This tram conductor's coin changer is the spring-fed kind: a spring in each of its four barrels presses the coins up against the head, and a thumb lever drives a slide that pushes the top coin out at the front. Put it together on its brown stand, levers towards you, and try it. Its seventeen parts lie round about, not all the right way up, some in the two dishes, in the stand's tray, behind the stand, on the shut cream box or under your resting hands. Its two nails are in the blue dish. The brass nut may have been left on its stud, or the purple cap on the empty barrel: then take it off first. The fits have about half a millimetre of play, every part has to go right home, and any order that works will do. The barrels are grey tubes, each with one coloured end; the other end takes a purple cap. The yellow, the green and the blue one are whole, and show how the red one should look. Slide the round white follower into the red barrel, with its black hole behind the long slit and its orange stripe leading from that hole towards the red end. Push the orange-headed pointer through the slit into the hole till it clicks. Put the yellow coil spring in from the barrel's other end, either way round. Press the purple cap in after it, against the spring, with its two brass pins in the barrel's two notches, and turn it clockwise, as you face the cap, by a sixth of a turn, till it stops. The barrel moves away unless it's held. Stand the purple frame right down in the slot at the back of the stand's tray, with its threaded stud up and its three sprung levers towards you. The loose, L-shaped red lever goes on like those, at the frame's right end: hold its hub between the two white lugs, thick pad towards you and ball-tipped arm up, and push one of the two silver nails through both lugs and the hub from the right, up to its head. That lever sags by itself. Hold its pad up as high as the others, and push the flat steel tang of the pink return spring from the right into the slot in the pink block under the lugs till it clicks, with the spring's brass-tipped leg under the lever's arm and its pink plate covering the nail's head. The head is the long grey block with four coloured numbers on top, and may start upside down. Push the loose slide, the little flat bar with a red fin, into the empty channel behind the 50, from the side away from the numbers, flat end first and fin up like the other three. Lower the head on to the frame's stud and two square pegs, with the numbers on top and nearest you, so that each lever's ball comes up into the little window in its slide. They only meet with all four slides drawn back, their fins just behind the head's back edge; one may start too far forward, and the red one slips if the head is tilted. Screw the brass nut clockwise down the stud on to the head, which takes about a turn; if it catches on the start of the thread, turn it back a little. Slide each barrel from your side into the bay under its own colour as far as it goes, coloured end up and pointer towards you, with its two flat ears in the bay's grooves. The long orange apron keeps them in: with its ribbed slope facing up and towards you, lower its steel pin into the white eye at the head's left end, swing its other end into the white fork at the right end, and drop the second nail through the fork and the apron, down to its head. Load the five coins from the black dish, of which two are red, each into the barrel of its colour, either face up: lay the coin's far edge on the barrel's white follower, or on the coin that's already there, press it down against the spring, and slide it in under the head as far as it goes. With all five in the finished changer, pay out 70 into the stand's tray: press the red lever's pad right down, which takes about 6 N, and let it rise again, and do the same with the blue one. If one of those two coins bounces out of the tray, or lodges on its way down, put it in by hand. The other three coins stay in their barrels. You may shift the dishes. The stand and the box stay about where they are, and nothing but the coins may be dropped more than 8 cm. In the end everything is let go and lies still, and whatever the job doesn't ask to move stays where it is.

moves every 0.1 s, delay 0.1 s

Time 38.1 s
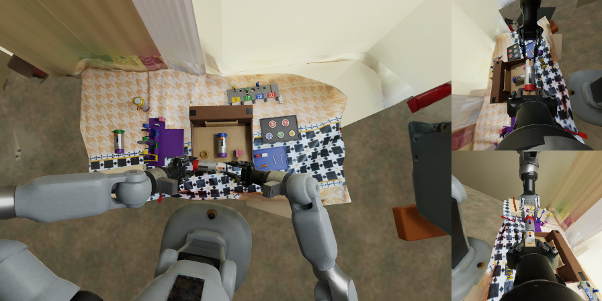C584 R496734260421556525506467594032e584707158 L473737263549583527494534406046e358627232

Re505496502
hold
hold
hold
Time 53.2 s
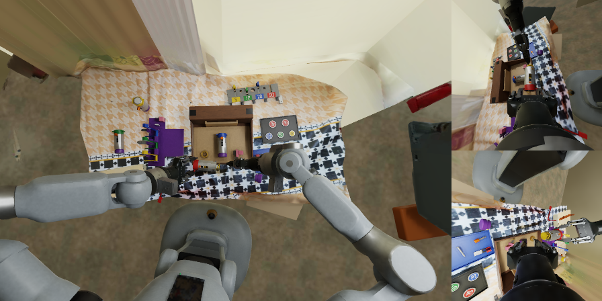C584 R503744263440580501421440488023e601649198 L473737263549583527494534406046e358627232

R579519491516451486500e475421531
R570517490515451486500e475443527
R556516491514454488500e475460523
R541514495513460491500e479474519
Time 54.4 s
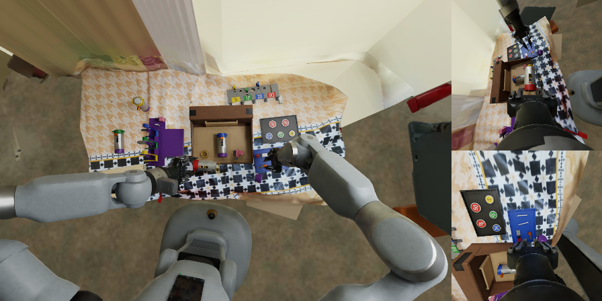C584 R539759264478597491515495401023e586621214 L473737263549583527494534406046e358627232

R508505499505486498500e502500498
R505504499503492499500
R503502498501495500500
R501501498
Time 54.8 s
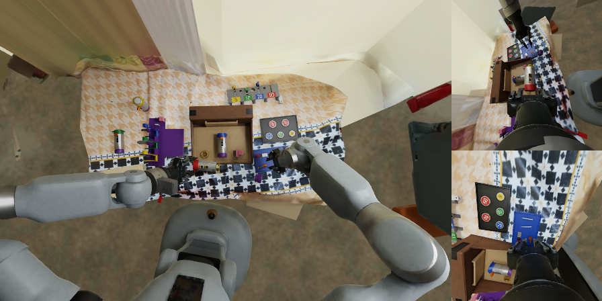C584 R541760264480598493530500405023e586620214 L473737263549583527494534406046e358627232

hold
hold
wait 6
R498506499501500499500
R496510498501499499500
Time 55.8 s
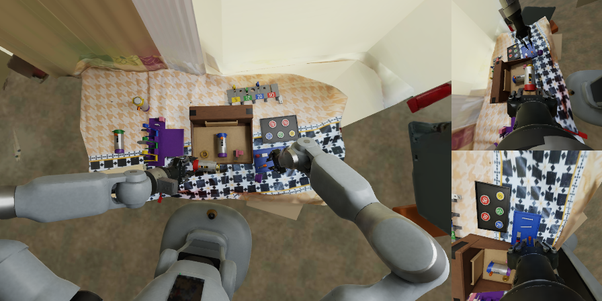C584 R542761264481598494530500405023e586621215 L473737263549583527494534406046e358627232

R494511495
R496509497500498500500
R497506499
R498505500
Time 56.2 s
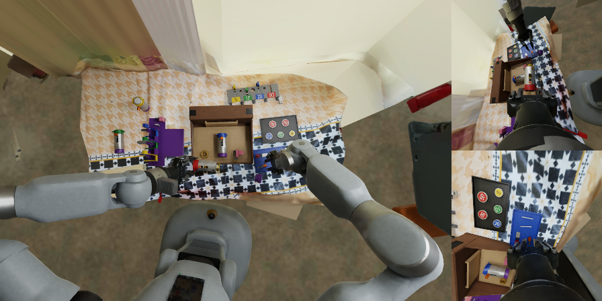C584 R540765263481598494532500405023e585622216 L473737263549583527494534406046e358627232

R499506500
R499506500
R499505500
R499504500
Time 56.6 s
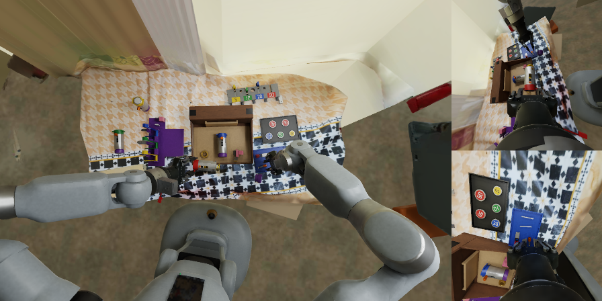C584 R539767263481598494532500405023e584623217 L473737263549583527494534406046e358627232

R499503501500500500476
R499501501500500500476
R499501499500500500486
R499501499500500500490
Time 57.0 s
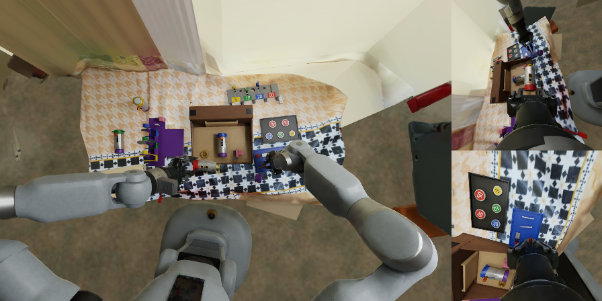C584 R539767263482598494532500405010e584623217 L473737263549583527494534406046e358627232

R499501499500500500490
R499501499500500500490
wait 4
R499487499500501500490
R498474499
R491457501499511508490
R484447501499520515490
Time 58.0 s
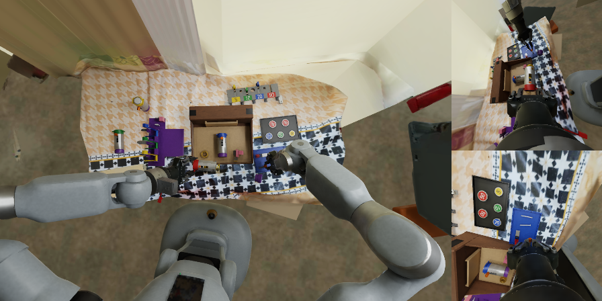C584 R537758262477597493526499403010e588620211 L473737263549583527494534406046e358627232

R483444502499525518490
R480445500497526519490
R480448499496526518490
R479450500496526517490
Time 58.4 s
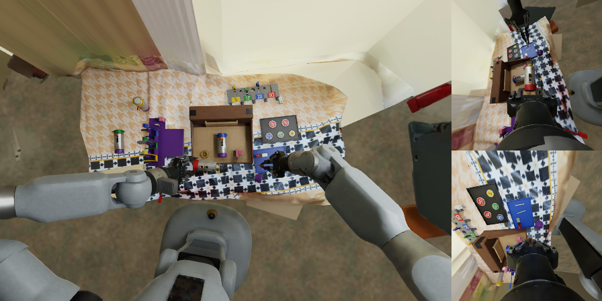C584 R531736262452588502487495401010e599617195 L473737263549583527494534406046e358627232

R478455500495527516490e523510457
R479461499493527515490e521514460
R478472498491527515490
R478481498490526514490
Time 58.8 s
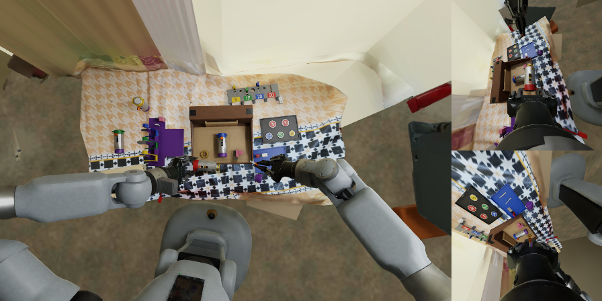C584 R523721262438576516451478416010e607620181 L473737263549583527494534406046e358627232

R478491496488525513490
R478497496487525513490
R478500495485525512490
R478500495483524512490
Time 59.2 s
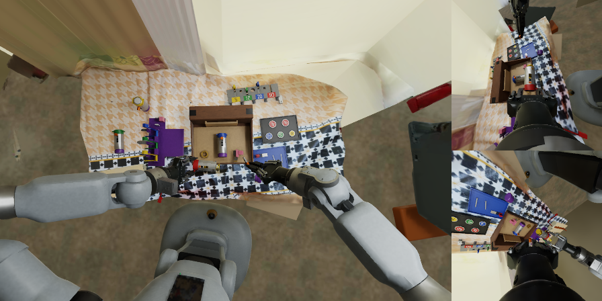C584 R515719262433569528429452448010e610625175 L473737263549583527494534406046e358627232

R477498495483522512490
R478498496482522512490e501511502
R477499496480521512490e500510506
R477499497479520512490
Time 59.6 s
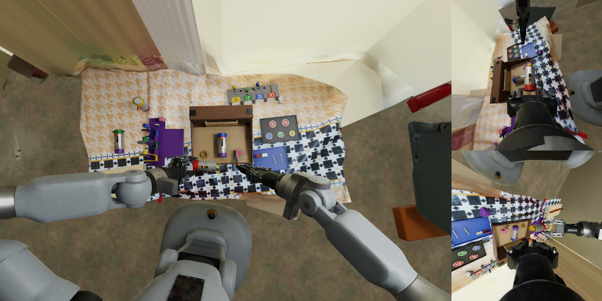C584 R506719260431566532429430491010e610628177 L473737263549583527494534406046e358627232

R478499497478518512490
R478498497478517513490
R479499498477516513490
R480500499477515514490e497512513
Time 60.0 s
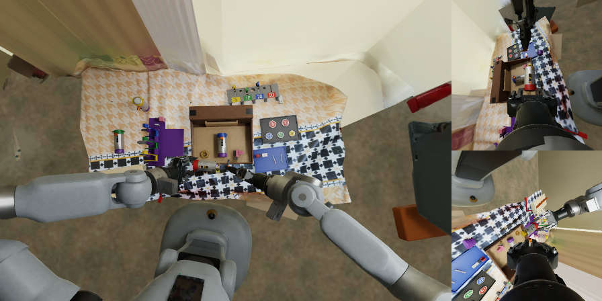C584 R497719258427563528447423535010e609630182 L473737263549583527494534406046e358627232

R480500500477514515490e498516512
R479500499476513516490
R479500500476511516490
R480500500476510517490
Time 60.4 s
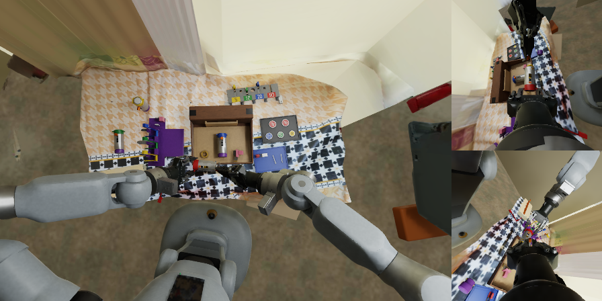C584 R487719257418553521474433570010e607636187 L473737263549583527494534406046e358627232

R481501500477510518490e497525510
R481501499478509519490e497529507
R482501499482507518490
R486501500485506514490
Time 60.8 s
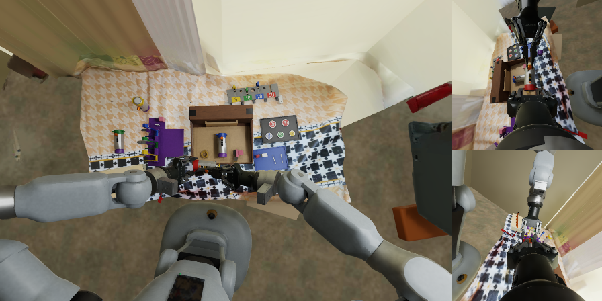C584 R479719255408536517500456590010e605643192 L473737263549583527494534406046e358627232

R490501501489504510490
R493500501494502507490
R497500502497501504490
Re501506497
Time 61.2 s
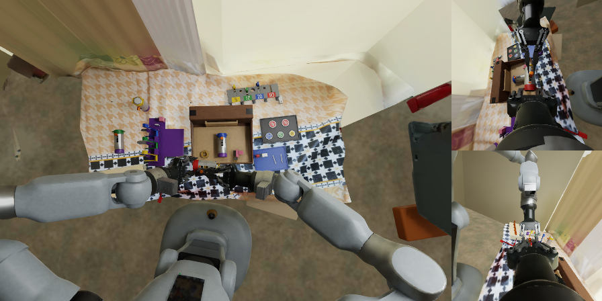C584 R476719255406528517508468594010e604648194 L473737263549583527494534406046e358627232

R500498502e501504496
R501498501
hold
hold
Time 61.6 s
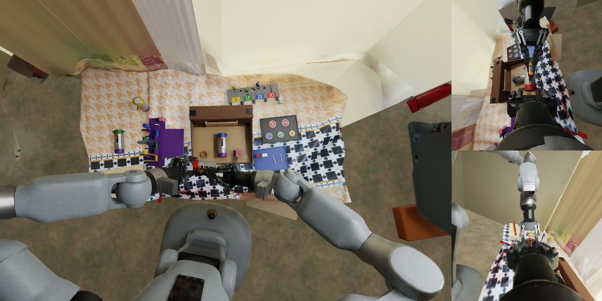C584 R476719255405528517508468594010e604649193 L473737263549583527494534406046e358627232

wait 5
R499502501502500499490
R499505502503500497490
R499505502503501497490
R498502501
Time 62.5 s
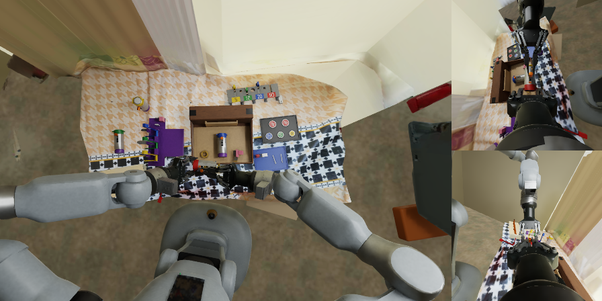C584 R476721256406530519507464593010e604649193 L473737263549583527494534406046e358627232

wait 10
R500501500
hold
hold
R500501501
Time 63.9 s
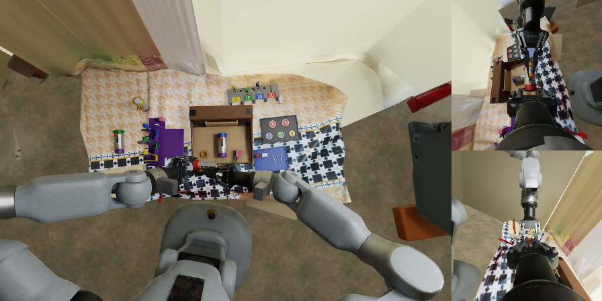C584 R475721256407530519507464593010e604649194 L473737263549583527494534406046e358627232

R500502501
R500502501
hold
R501502501
R501503501
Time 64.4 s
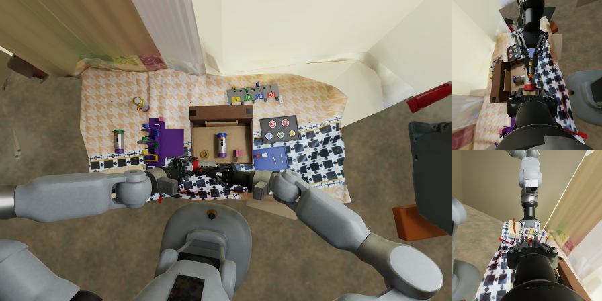C584 R475721256407530519507464593010e604650194 L473737263549583527494534406046e358627232

R500504501
R500504501
R501504501
R501504501e500507498
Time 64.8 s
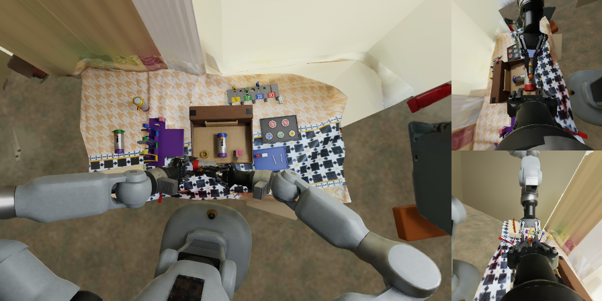C584 R476723257407530519507464593010e604651194 L473737263549583527494534406046e358627232

R500503501e500507498
hold
hold
hold
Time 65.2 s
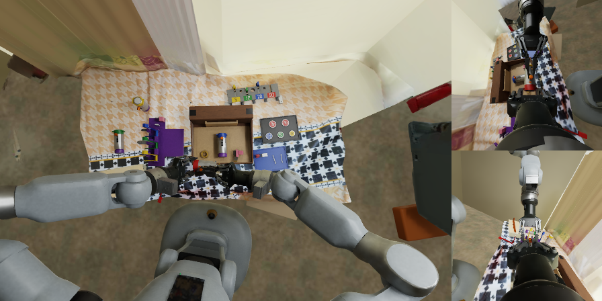C584 R475723257406530519507464593010e603652194 L473737263549583527494534406046e358627232

hold
R501502502
R501504502
R501506502500501499490
R500506502
R499503501
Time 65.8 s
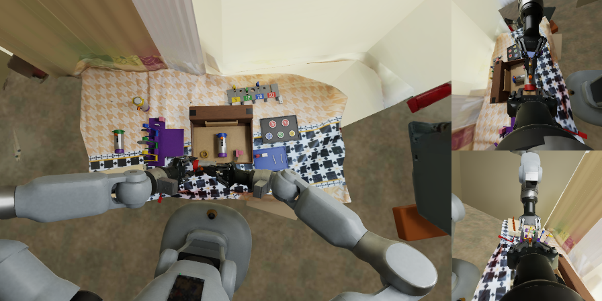C584 R476725258407531520508464593010e603653194 L473737263549583527494534406046e358627232

R499504501500501499490
R500505502
R500505501
R501504501
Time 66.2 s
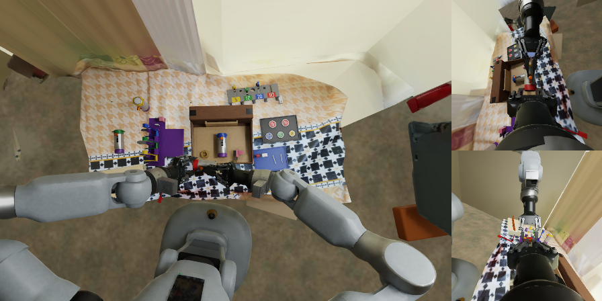C584 R475726258407531520508463593010e603653195 L472737263549583527494534406046e358627232

R501504501
R501504501
R501503501
R502503501
R502504501
R502504501
R502504501
R502504501
R502504501
R501503501
R501503501
R501503501
R501504501
R500504502500499500490
R500504502
R501504502
L498501500
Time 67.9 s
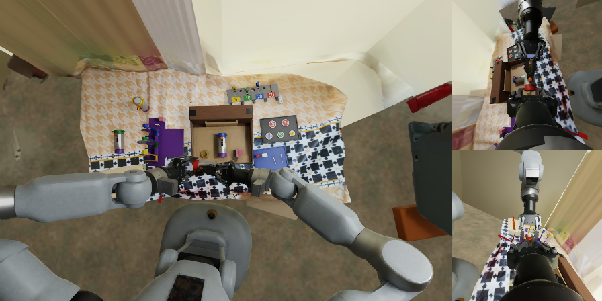C584 R475727258407531519507463593010e602654196 L473737263550583527494534406046e358627232

L498501500
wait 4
R501501500499501500514
R501501500499501500513
R501500500500500500510
R499498499 L499500503
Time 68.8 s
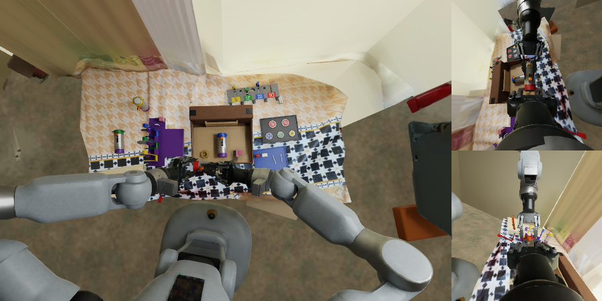C584 R475727259407531520508464593021e602654196 L473737262549583526494534406046e358627232

R499498498 L499500503
R498498498 L499501503
R498498498 L499501502
R498498498 L499500502
R498498498 L499501502
R508492495 L499501502
R518486492 L499501502
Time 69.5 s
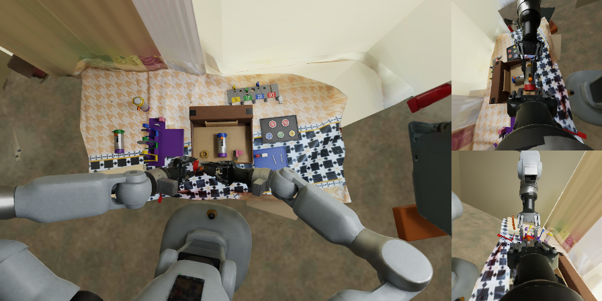C584 R477727258407531519507464593021e604652194 L473737262549583526494534406046e358627232

R524478490 L499501502
R524474488500500500500 L499501502
R527490490497501498529 L499500502
R530508493495502497529e509502475
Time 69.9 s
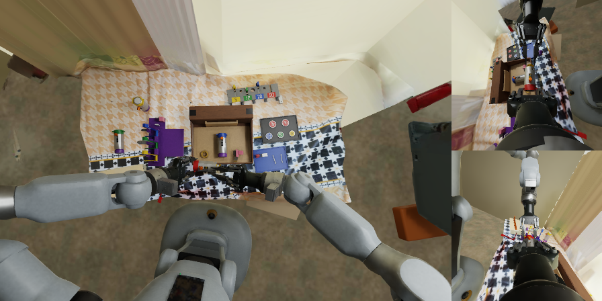C584 R488721255408533520507465594029e608649185 L473737262549583527494534406046e358627232

R540526493492502495520e507507476
R548535495491504493506
R552539497490505492500
R552540495489504493500
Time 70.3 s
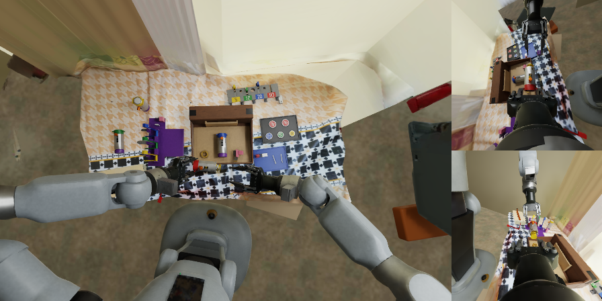C584 R506735252412545518508477597050e611650177 L473737262549583527494534406046e358627232

R552542495489504493500
R552542496490504492500e501510491
R547537495491504493500e500512492
R542531498492504494500
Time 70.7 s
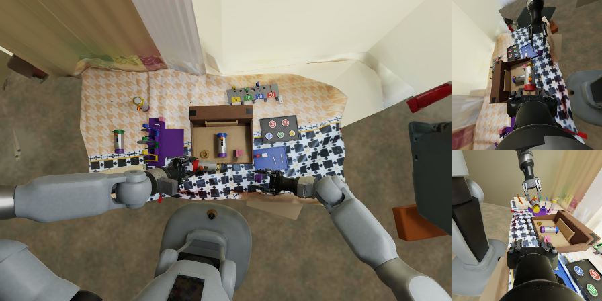C584 R527753249419557514511492599050e611652175 L473737262549583527494534406046e358627232

R534525499494503495500
R527520500495502496500
R517514498496501498500
R511509500498501499500
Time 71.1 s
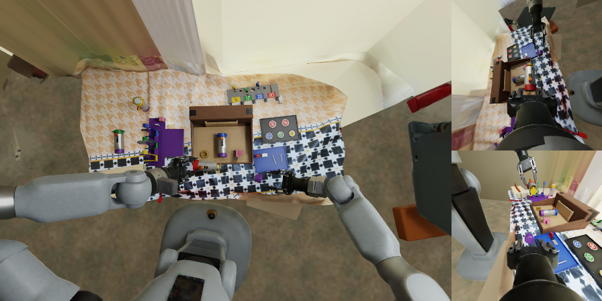C584 R539762249424563512515499599050e611654175 L473737262549583527494534406046e358627232

R504504500
hold
R497498500
R497497500
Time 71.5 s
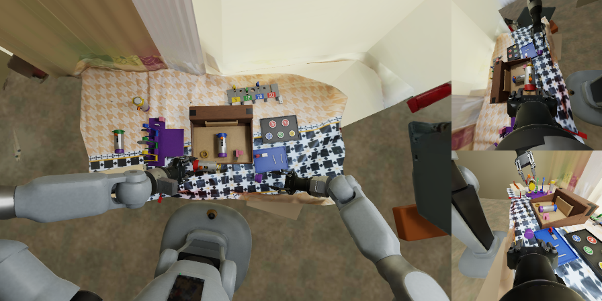C584 R541763249424564512515499599050e611654176 L473737262549583527494534406046e358627232

R497497500
R498498500
R498498500
R498498500
R498498500
R498498500
R498498500
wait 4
R494502501
R490505501500501501500
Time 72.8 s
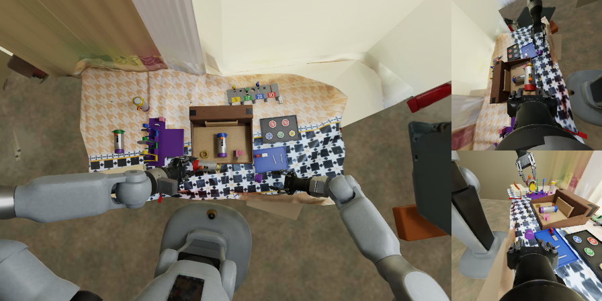C584 R540763249424564512515499599050e611654176 L473737262549583527494534406046e358627232

R488506500
R490505499
R493503500
R495504500
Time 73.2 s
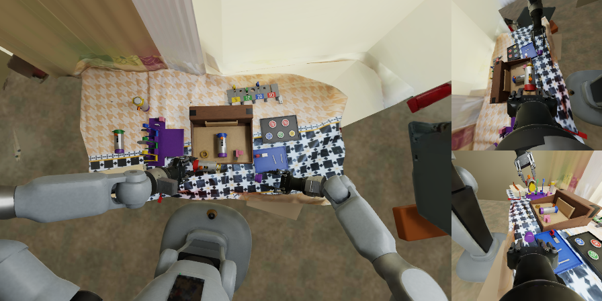C584 R536764249423563513516499599050e610655177 L473737262549583527494534406046e358627232

R495505500499500501500
R495506500
R496506500
R496505501
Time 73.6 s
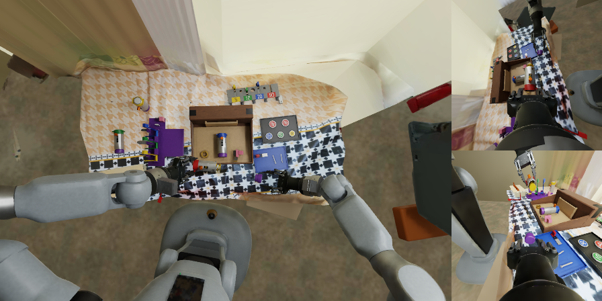C584 R534766249422562512516500599050e609656179 L473737262549583527494534406046e358627232

R498504500500500500460
R500503500500500499460
R501502500500500499460
R501502500500500499463
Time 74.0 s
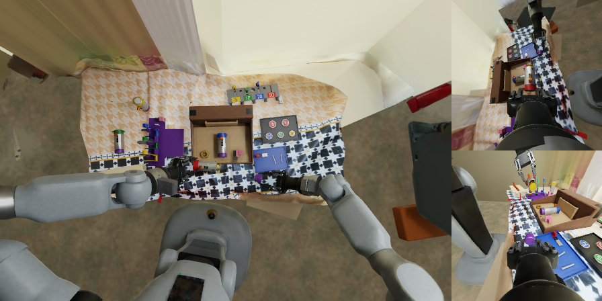C584 R533766249422562512516500599038e609657179 L473737262549583527494534406046e358627232

R501502499500500500463
R501502499500501500463
R501502500
R501502499
